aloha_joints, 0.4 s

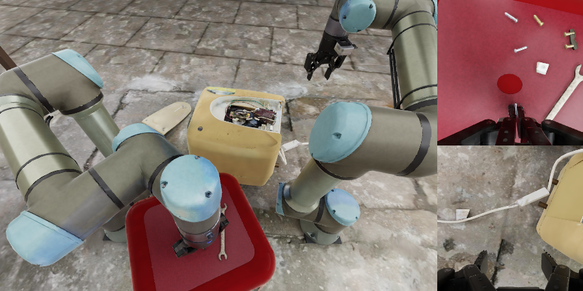R joints 76 -97 86 -79 -90 -23, 451 -377 399, -1 0 -100, -17 99 0, 70. L joints -42 -107 101 -85 -91 14, -148 42 344, 0 0 -100, 56 -83 0, 5. Camera -271 1 888, 61 1 -79, 1 -100 -1
[-0.737, -1.871, 1.771, -1.475, -1.581, 0.252, 0.05, 1.327, -1.698, 1.492, -1.373, -1.576, -0.404, 0.80]

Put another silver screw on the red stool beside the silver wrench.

[-0.737, -1.871, 1.786, -1.491, -1.581, 0.251, 0.00, 1.327, -1.698, 1.492, -1.373, -1.576, -0.404, 0.80]
